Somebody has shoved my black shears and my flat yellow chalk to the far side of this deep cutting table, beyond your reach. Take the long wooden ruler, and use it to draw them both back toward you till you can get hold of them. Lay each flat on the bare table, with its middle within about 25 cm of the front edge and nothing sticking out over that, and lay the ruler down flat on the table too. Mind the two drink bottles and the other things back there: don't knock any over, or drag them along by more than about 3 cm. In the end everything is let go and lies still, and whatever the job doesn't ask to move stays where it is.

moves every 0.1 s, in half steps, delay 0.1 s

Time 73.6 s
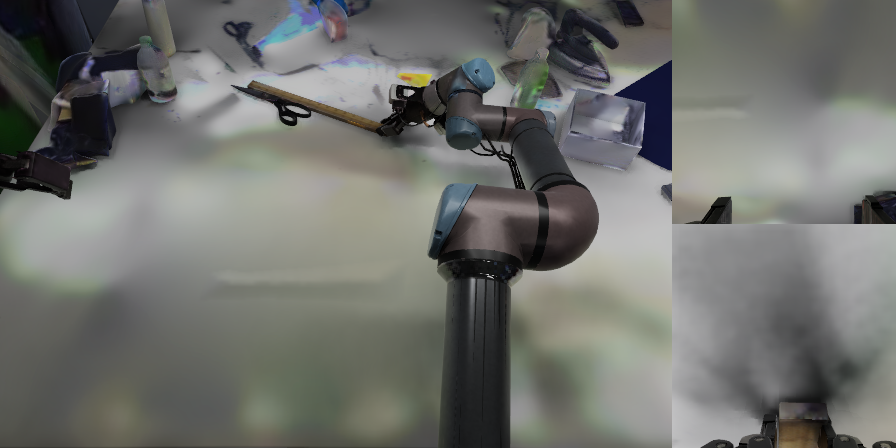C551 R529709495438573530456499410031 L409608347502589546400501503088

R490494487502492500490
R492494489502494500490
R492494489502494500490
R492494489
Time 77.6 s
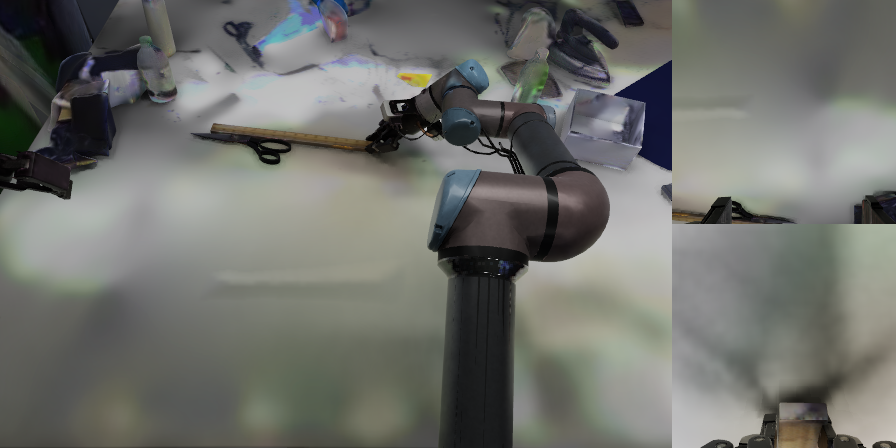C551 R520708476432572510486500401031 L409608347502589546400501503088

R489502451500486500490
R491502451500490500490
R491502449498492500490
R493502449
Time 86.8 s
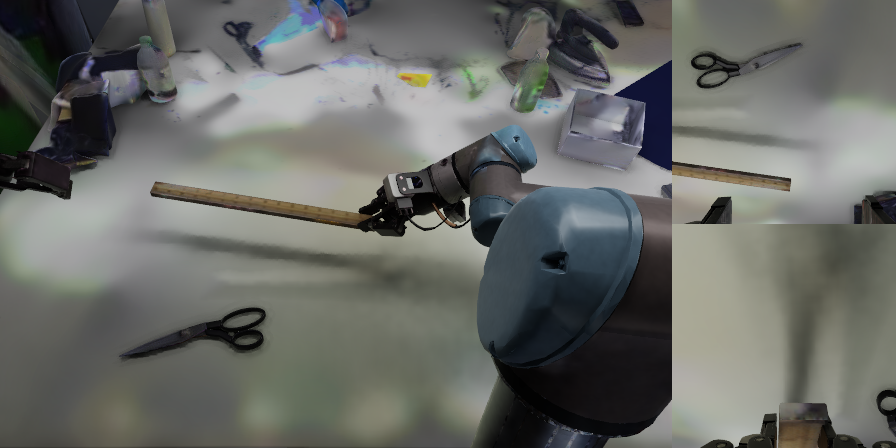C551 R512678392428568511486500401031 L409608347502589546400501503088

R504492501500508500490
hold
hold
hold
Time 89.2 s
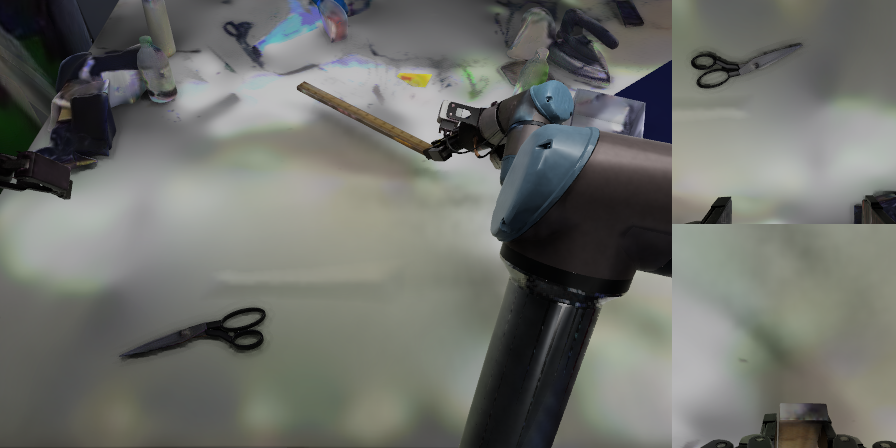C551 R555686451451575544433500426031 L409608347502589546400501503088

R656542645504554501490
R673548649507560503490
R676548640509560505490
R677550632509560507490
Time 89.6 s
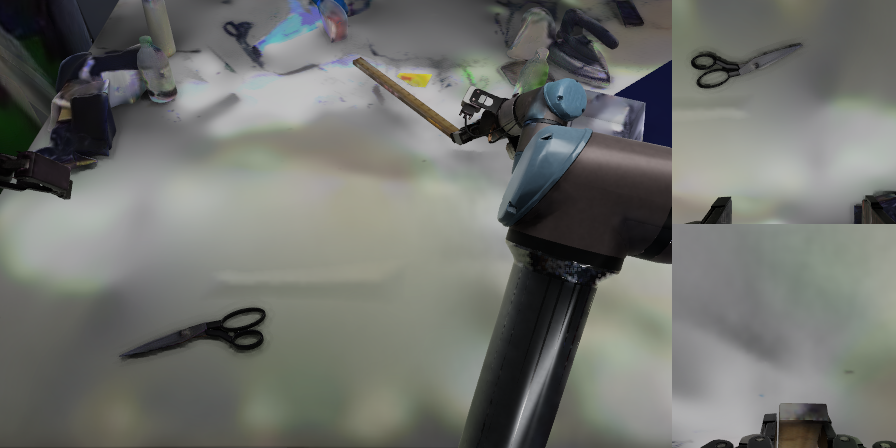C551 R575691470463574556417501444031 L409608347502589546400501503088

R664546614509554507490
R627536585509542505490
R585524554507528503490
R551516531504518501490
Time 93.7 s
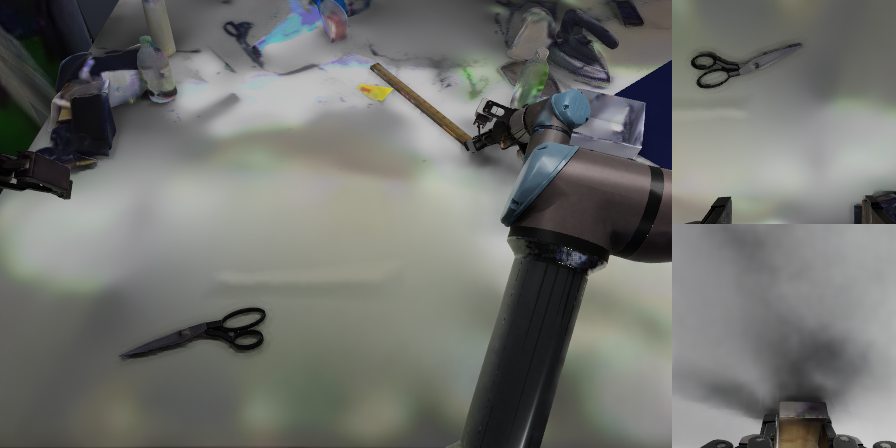C551 R586709481462576552419500441031 L409608347502589546400501503088

R461496471498476498490
R466496475500478500490
R466496473500476500490
R465496471500476500490
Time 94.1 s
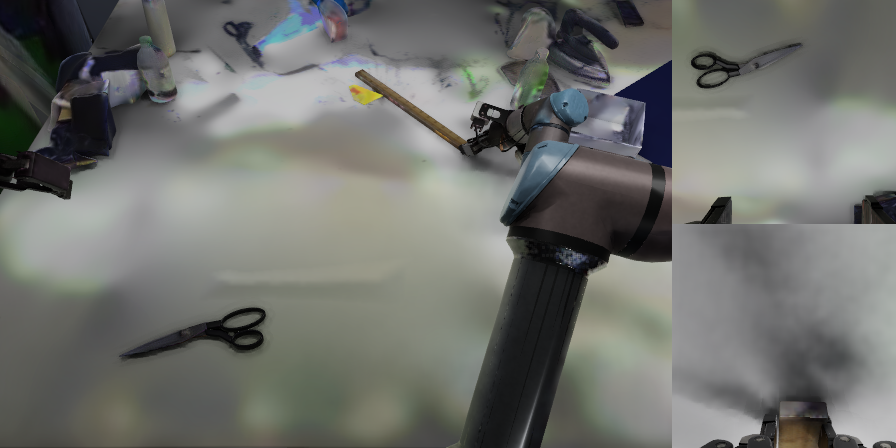C551 R582709477457577548425500434031 L409608347502589546400501503088

R465494469498474498490
R470494472498478498490
R469494470498476498490
R467496468498474498490
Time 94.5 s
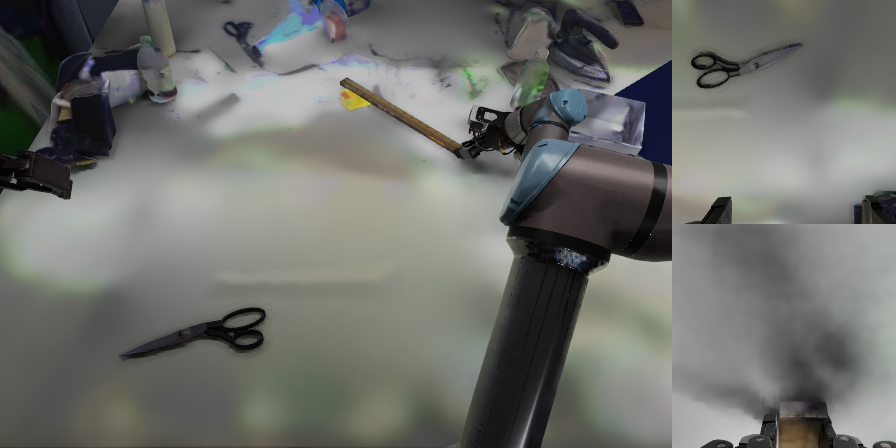C551 R578709474453577543432500427031 L409608347502589546400501503088

R467496468498472498490
R467496468497464496490
R469496468499460496490
R478494477500466498490
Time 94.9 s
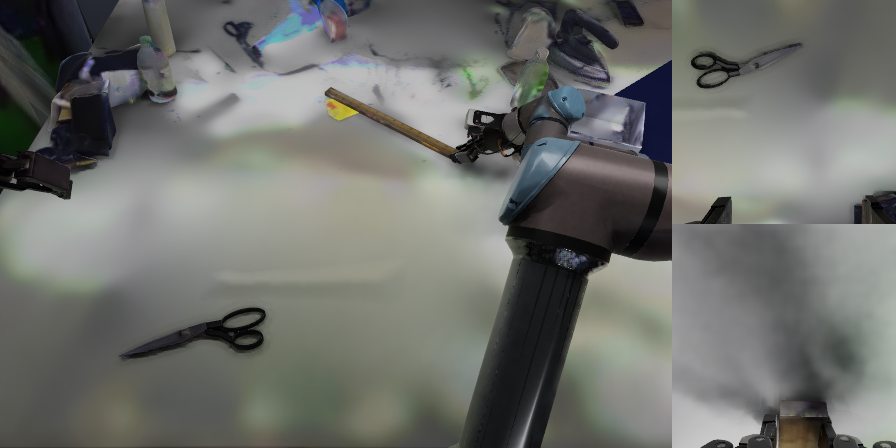C551 R575709470449578536441499419031 L409608347502589546400501503088

R481494482500460498490
R486494486500456498490
R488496484500458498490
R487500480498464498490
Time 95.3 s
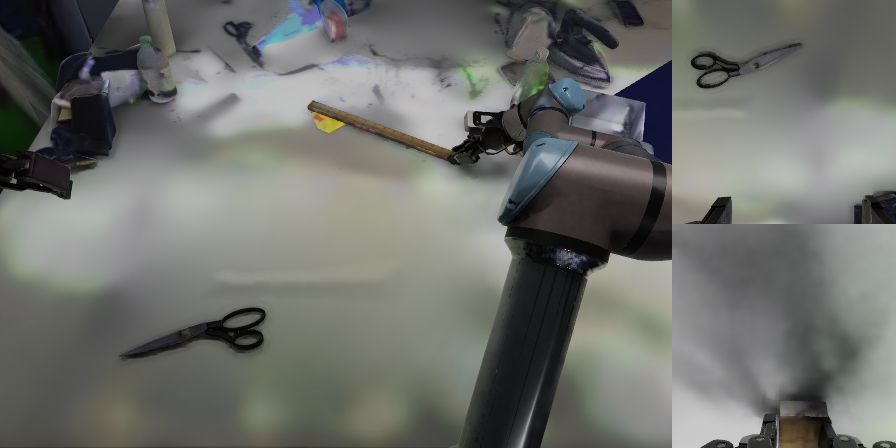C551 R573709468445579527455500410031 L409608347502589546400501503088

R487500478498472498490
R489500477498478498490
R489500477500482498490
R491500479500484498490
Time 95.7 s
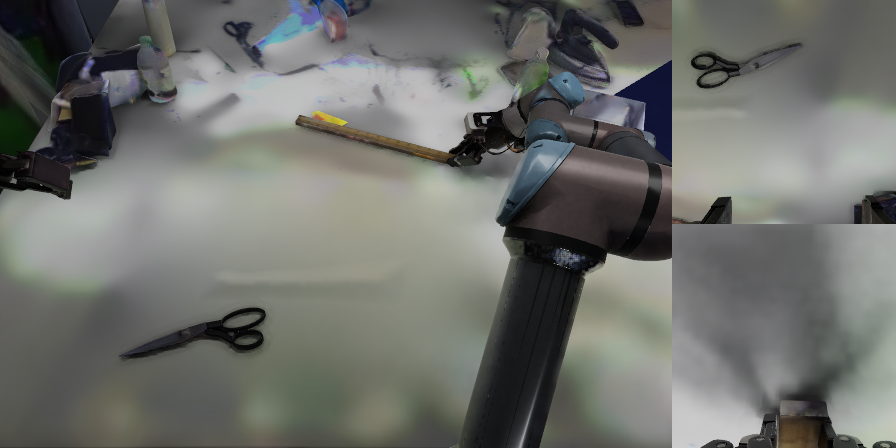C551 R571709465443579520468500405031 L409608347502589546400501503088

R491500483500488498490
R494498485500490498490
R494494487500490498490
R494494487500490500490
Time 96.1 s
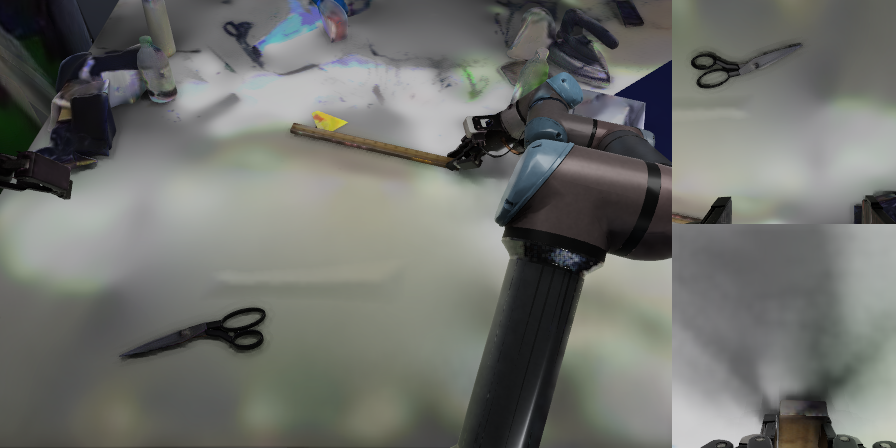C551 R570709463442580516473500404031 L409608347502589546400501503088

R494494489500492500490
R494494489500492500490
R497494490500492500490
R497494490500494498490
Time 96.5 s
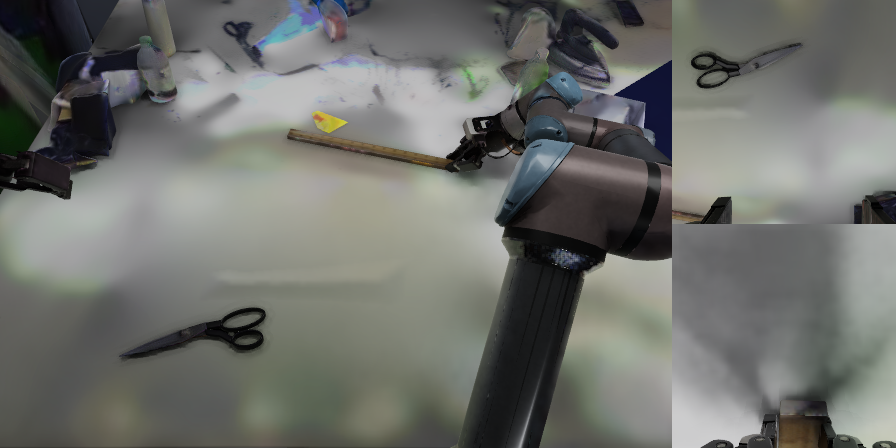C551 R570709461442580514476499403031 L409608347502589546400501503088

R497494492502494498490
R497494492
R497494492502494500490
R497496490
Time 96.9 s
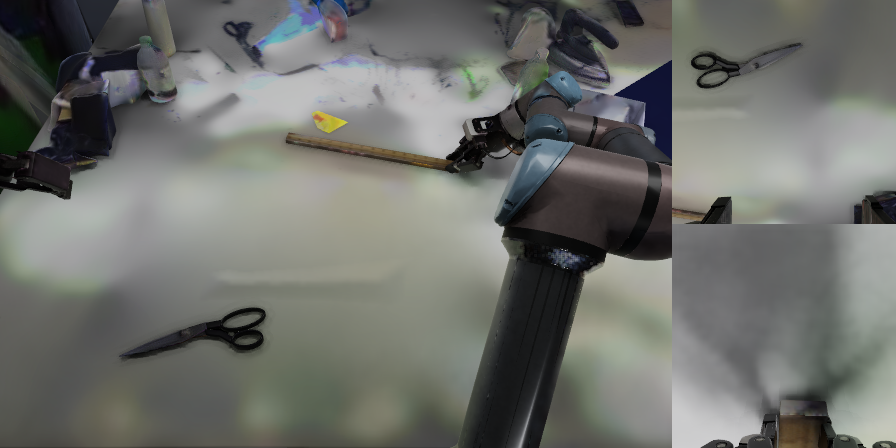C551 R569709460442580512479500402031 L409608347502589546400501503088

R497496490500494500490
R497496490500494500490
R497494490500494500490
R497494492500494498490
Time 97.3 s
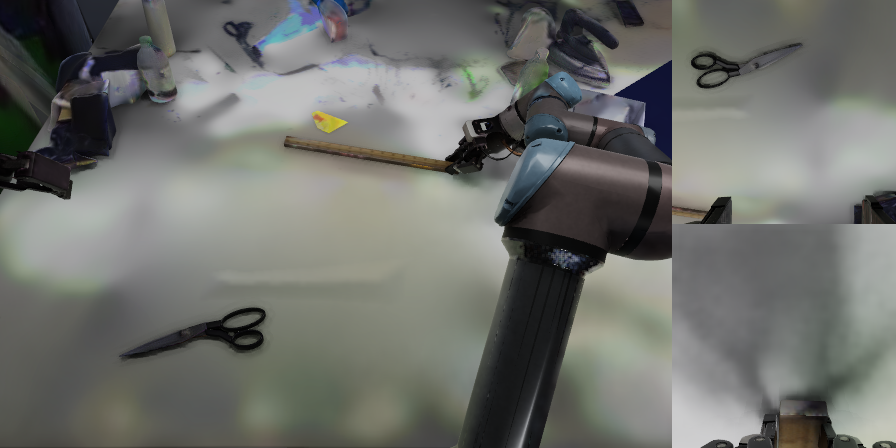C551 R569709459441580511481500402031 L409608347502589546400501503088

R497494492
R497494496
R498494498
R498494498
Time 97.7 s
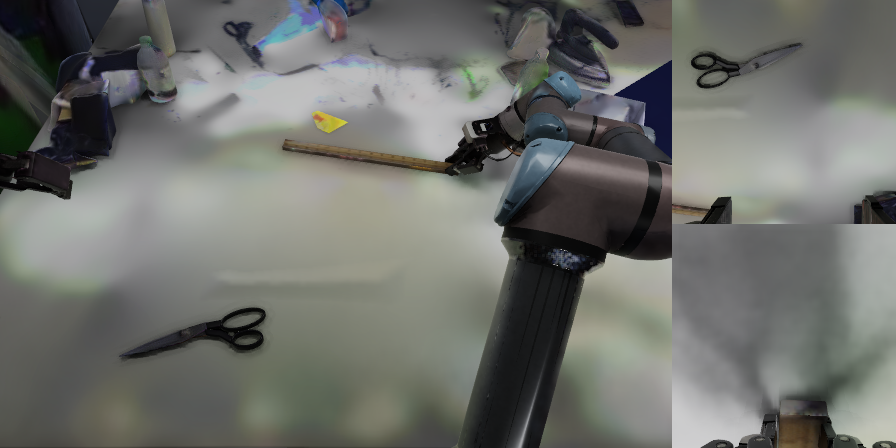C551 R569709458442581510483500401031 L409608347502589546400501503088

R498494500
R500494500
R500496500
hold
hold
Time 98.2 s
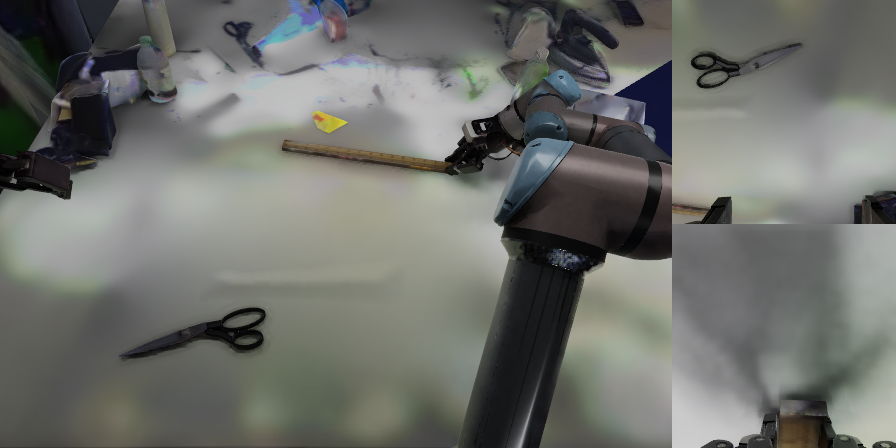C551 R569709458442581510483500401031 L409608347502589546400501503088

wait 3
R500490500501500508490
R498480500502500516490
R509478507503510518490
R521480517502520514490
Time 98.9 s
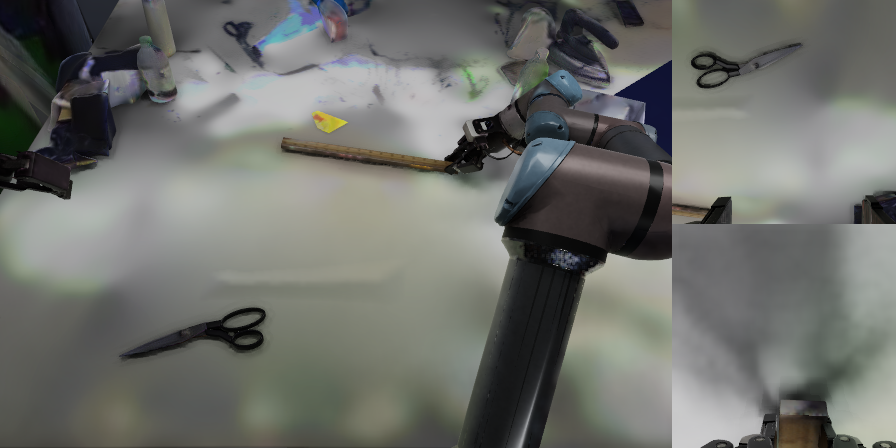C551 R568708458440579510483500401031 L409608347502589546400501503088

R527484522501528510490
R534490527501536506490
R537494529501540504490
R537496529500540502490
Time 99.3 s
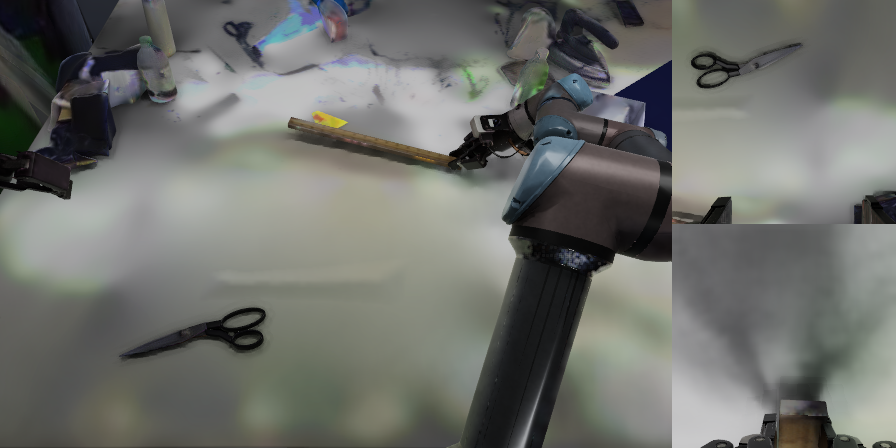C551 R571706461437576517473500404031 L409608347502589546400501503088

R539500529500542500490
R539504531500542498490
R536504527499540496490
R529512520497530492490
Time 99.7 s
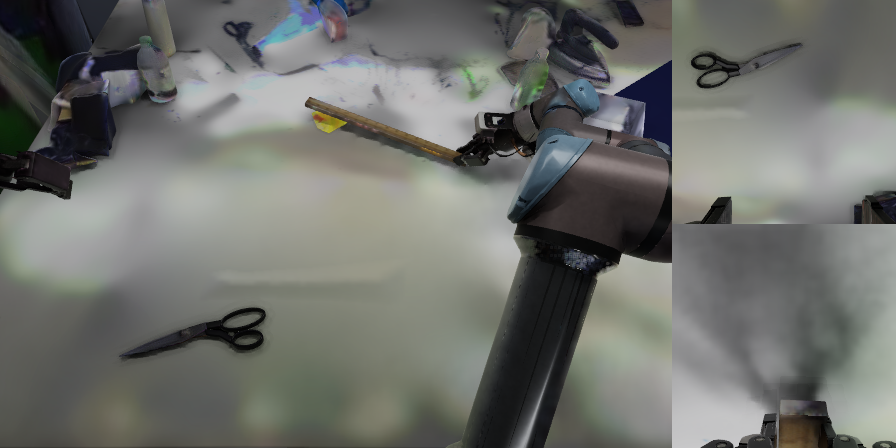C551 R575706464441576527457500410031 L409608347502589546400501503088

R520518513494520489490
R513520506492510487490
R507520503492504485490
R499516496492498489490
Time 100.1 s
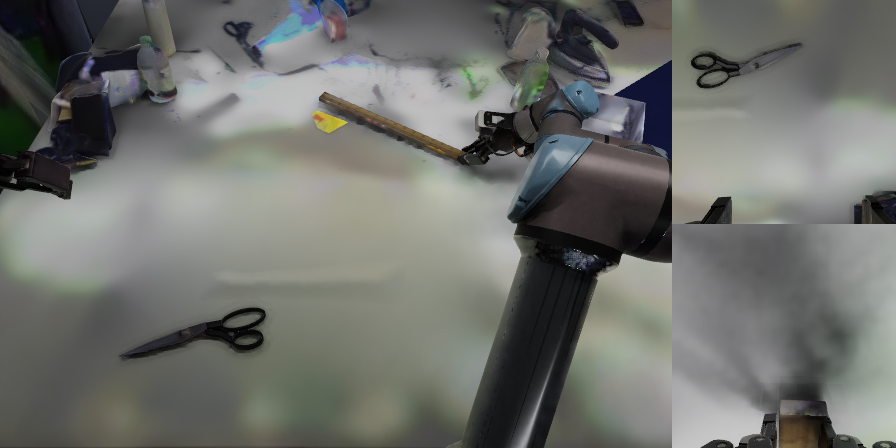C551 R578707466447579532449500414031 L409608347502589546400501503088

R494514489495494491490
R491512479495490495490
R488508473497486496490
R485504466497482496490
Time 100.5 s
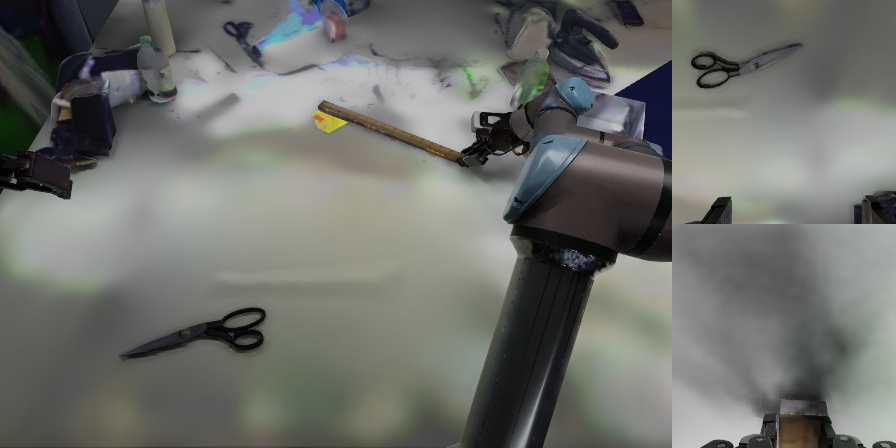C551 R578708465450582529450500413031 L409608347502589546400501503088

R482502460497478496490
R485502468497482496490
R487502466497480496490
R487502464499478496490
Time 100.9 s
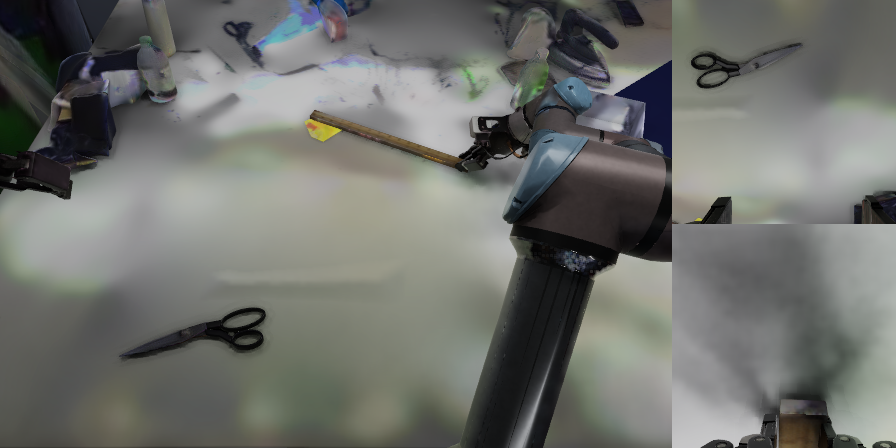C551 R576709461449583524457500410031 L409608347502589546400501503088

R489502469500482498490
R489502465500480498490
R488502461500480498490
R491500469498484498490
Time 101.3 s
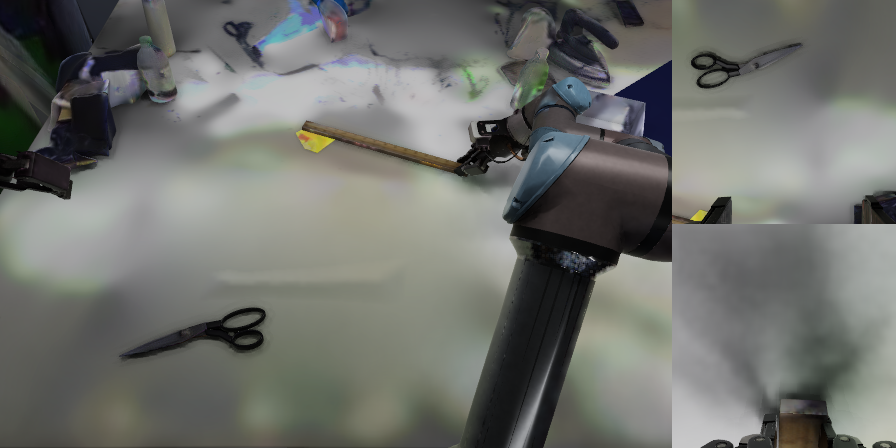C551 R575709457448583520465500406031 L409608347502589546400501503088

R491500465498482498490
R490500461497480496490
R493502469499482496490
R493502465499480496490
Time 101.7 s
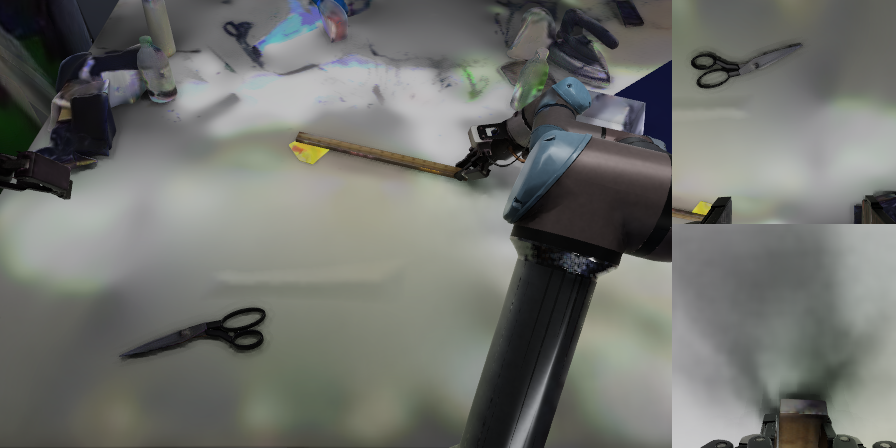C551 R574709453448584515472500404031 L409608347502589546400501503088

R495502462499480496490
R495502468500482498490
R495502466500482498490
R495502466500482498490
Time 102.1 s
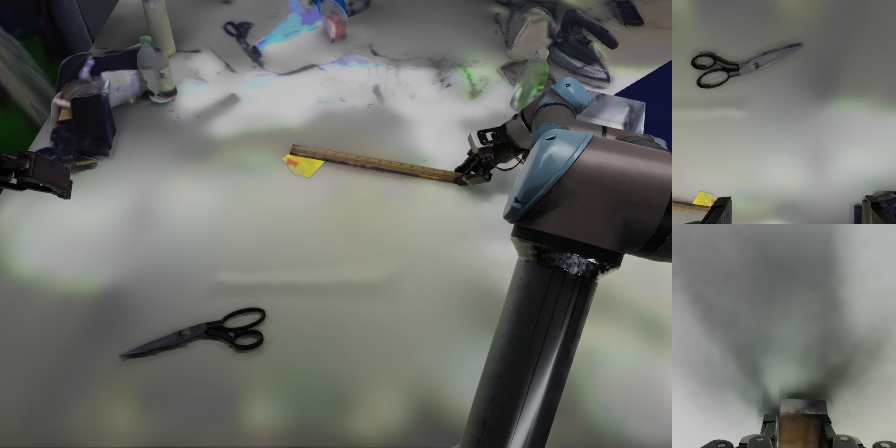C551 R573709449448585511480500402031 L409608347502589546400501503088

R495502466500484498490
R497500466500484498490
R497500468500484498490
R500500470500484498490
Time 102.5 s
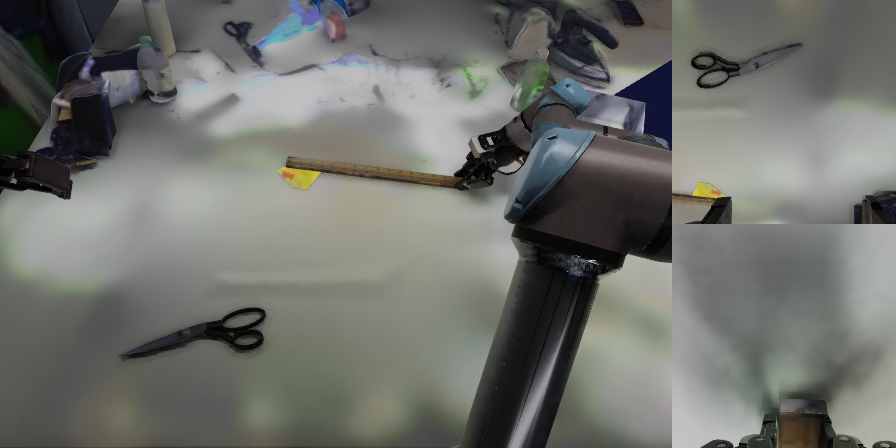C551 R573709445448585507486500401031 L409608347502589546400501503088

R500502474500486498490
R501502476500486498490
R501502478500488498490
R501502478498490498490
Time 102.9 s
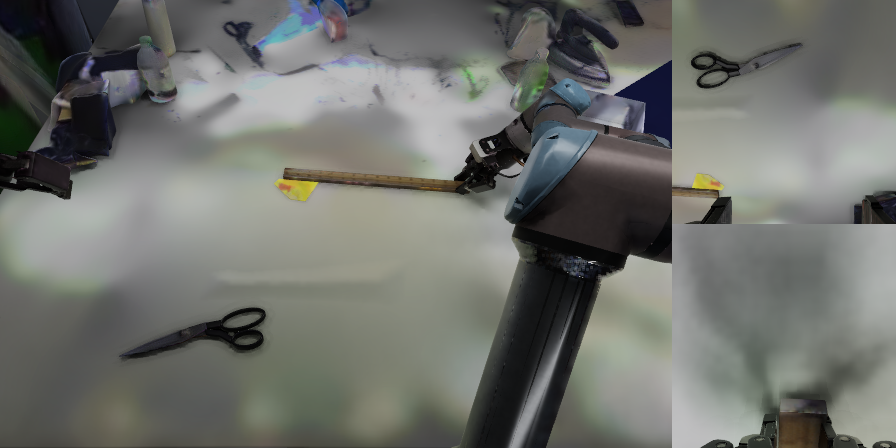C551 R573709442448585504493500400031 L409608347502589546400501503088

R501502480498490498490
R501500482500492498490
R502500484500492498490
R500500486500494498490
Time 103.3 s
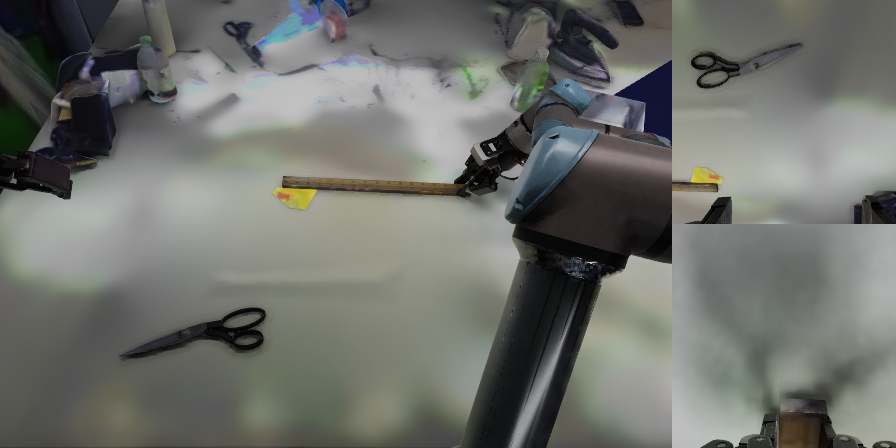C551 R573709440449586502497500400031 L409608347502589546400501503088

R500500488500494498490
R500502488500494498490
R501502490500494498490
R501502490
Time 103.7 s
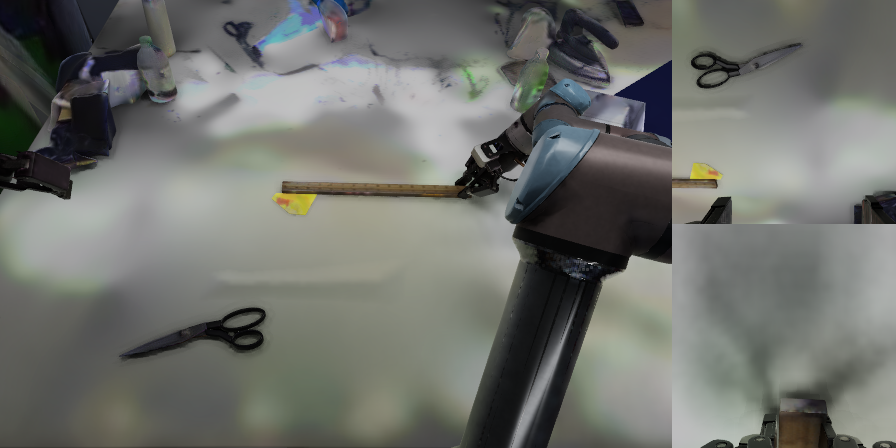C551 R573709438449586500499500400031 L409608347502589546400501503088

R501502490500494500490
R501502490
R501500490
R501500490500496500490
